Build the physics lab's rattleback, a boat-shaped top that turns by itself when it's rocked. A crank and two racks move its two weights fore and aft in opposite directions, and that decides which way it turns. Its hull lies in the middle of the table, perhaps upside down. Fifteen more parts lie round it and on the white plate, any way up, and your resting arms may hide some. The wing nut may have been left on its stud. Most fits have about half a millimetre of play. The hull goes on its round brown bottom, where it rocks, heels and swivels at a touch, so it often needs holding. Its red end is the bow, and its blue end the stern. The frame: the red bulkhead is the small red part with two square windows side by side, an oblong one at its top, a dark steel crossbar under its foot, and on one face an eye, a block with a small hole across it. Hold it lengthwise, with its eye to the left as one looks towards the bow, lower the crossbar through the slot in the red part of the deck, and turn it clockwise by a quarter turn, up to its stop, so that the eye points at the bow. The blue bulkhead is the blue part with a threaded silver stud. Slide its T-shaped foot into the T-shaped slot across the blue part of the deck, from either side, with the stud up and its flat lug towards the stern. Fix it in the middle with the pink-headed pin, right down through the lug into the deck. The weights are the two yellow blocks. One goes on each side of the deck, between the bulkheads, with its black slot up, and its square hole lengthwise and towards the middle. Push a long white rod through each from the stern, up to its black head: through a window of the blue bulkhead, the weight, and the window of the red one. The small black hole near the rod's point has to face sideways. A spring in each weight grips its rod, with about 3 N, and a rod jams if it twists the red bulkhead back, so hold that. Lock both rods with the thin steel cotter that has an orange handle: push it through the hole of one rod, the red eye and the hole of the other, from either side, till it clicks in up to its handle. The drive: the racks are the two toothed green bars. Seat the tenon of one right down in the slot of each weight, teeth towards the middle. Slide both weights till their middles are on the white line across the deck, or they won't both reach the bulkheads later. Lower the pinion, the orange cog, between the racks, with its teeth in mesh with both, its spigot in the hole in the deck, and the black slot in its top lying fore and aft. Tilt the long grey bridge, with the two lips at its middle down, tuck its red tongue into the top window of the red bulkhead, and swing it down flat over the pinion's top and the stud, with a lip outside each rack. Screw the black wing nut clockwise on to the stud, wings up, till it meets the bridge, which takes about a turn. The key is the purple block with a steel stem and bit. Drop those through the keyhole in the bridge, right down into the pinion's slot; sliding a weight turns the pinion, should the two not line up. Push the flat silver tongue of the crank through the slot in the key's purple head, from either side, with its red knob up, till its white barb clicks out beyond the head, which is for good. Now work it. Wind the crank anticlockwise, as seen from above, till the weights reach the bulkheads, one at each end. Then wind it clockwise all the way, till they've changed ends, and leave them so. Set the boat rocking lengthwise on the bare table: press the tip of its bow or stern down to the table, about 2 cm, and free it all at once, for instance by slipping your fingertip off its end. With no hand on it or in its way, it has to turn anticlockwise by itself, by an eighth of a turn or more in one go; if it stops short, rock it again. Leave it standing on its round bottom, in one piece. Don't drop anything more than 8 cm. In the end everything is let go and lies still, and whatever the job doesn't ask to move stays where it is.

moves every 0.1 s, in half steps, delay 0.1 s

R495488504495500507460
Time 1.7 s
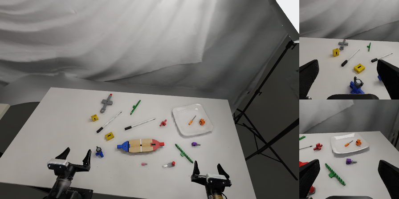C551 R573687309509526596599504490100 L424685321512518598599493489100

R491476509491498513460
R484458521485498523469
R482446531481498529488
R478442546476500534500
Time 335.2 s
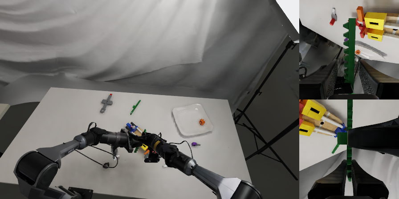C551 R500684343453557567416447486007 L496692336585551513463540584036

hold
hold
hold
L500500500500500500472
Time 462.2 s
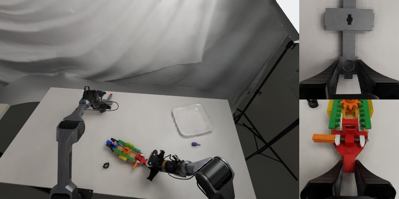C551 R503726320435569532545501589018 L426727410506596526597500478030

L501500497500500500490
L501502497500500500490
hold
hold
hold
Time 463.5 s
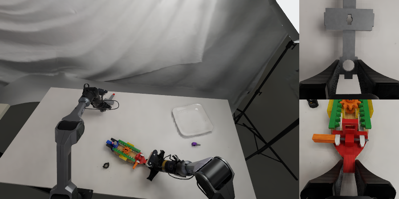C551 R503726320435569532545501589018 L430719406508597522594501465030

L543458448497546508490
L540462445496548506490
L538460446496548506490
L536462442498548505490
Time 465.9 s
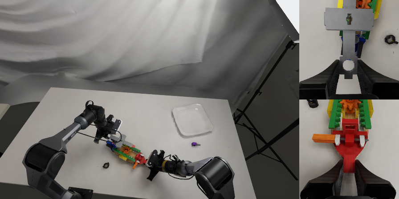C551 R503726320435569532545501589018 L452703348510599498467501406030

L506512479499510503490
L505512487501510502490
L505510491500508500490
L505508493502508499490
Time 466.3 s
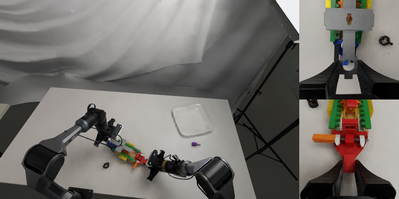C551 R503726320435569532545501589018 L453705344509600495462499408030

L505508493502506499490
L507508492502506499490
L505504496
hold
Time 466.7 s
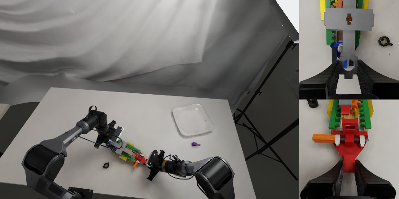C551 R503726320435569532545501589018 L453707342508600495459499409030

L503496501
L503496501
L503496501
L501496502
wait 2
L504498505499500503490
L509500509500502504490
L513500514
L512504514501502506490
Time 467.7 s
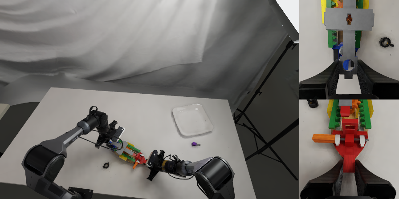C551 R503726320435569532545501589018 L455706343509600497457501410030

L505506511499502507490
L502506508498500505490
L498506505
L495506503
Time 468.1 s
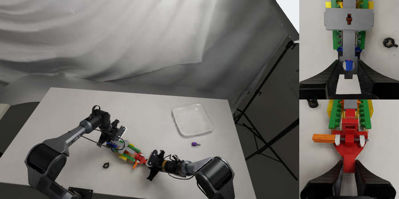C551 R503726320435569532545501589018 L457706344508600498455502410030

L495506503
L496506502
L496506500
L496504500
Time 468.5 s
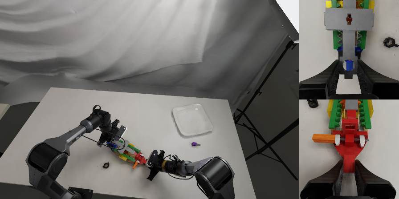C551 R503726320435569532545501589018 L456707345507600497456501410030

hold
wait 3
L501500497498500501490
L504502494495500503490
L504502494
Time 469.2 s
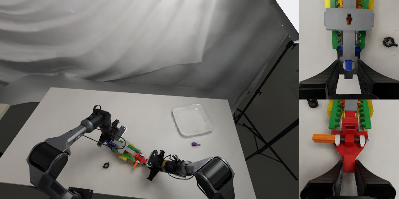C551 R503726320435569532545501589018 L456707345506600496456499410030

L506502495
L507502496
L507502496
L507502496
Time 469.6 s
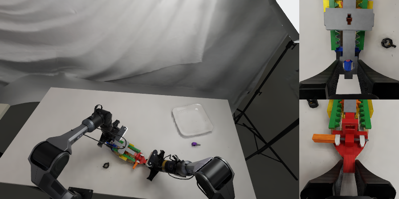C551 R503726320435569532545501589018 L457708344505600494456497410030

L507502496
L507502496
L507502496
L507502496
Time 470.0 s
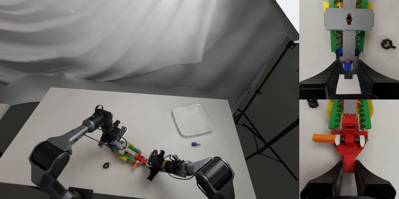C551 R503726320435569532545501589018 L457708344505600494456497410030

L507502496
L509502496
L513504494
L514504493
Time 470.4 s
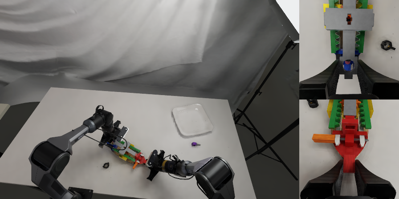C551 R503726320435569532545501589018 L458708343505600494457497410030

L516506492
L513506494
L509504496
L505504497
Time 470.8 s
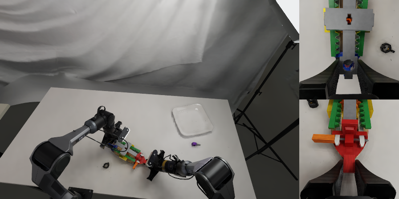C551 R503725320435569532545501589018 L460708342505600494457496410030

L504504498
L504504498
L504504498
L504504498
L503504496
L501502497
hold
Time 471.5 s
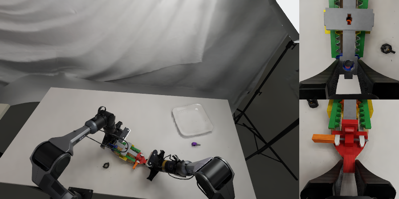C551 R503725320435569532545501589018 L460708342505600494456497410030

hold
L496504500501500497490
L494506501502500495490
L494508501501500493490
L494506501
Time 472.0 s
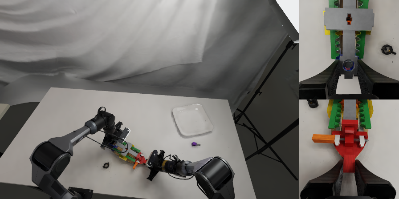C551 R503725320435569532545501589018 L460709342506600494456498410030

L494504501500500496490
L495504503498500496490
L495504503
L495502503498502496490
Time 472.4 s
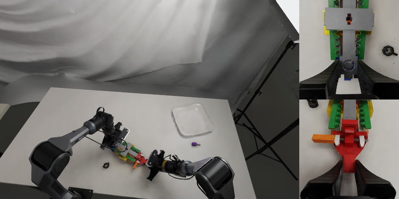C551 R503725320435569532545501589018 L460710342509599494456498410030

L496504502497500495490
L496506502497500495490
L496506502
L497504504497500495490
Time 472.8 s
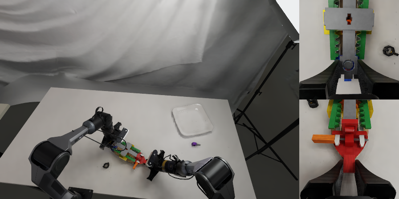C551 R503725320435569532545501589018 L460711342511599493456499410030

L496506502497500495490
L496506502497500495490
L496508502496500493490
L498510501496500491490
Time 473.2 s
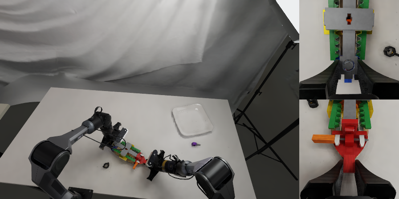C551 R503725320435569532545501589018 L460712342514599492456499410030

L498514501495500489490
L498516501495500489490
L498516501495500489490
L498516501494500487490
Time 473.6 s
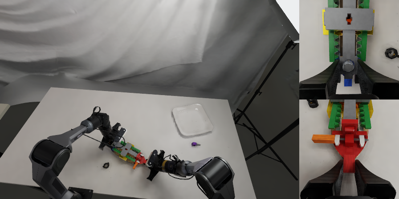C551 R503725320435569532545501589018 L460714342519598490456499410030

L498514501493500490490
L498512501495500494490
L498508501
L498508501
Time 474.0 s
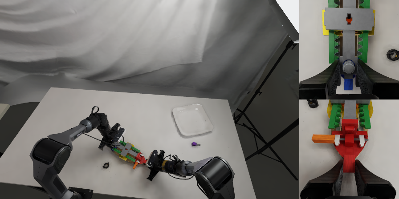C551 R503725320435569532545501589018 L460715342523597488456499410030

L498508501
L497508499
L497506499
L497508499
L497506499
L498506501
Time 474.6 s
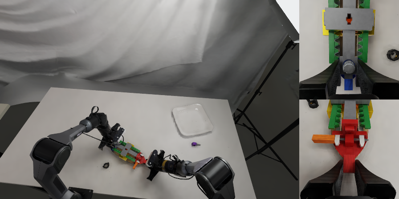C551 R503725320435569533545501589018 L460715343524596488456499410030

L498506501
L498506501
L498506501499500498516
L497506499497500499516
L497504499500498500511
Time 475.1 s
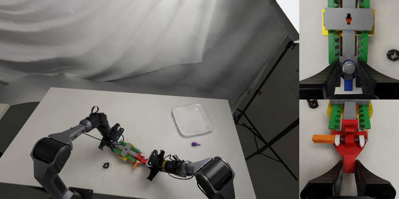C551 R503725320435569533545501589018 L459716342524596486456498410038

L499496503
L501494502
L501492502
L497474504
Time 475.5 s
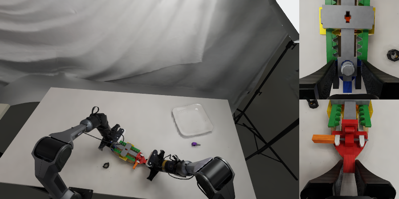C551 R503725320435569533545501589018 L459717342524596486456498410044

L493454504
L490440503499494503500
L488430503497490504500
L491446495495478507519
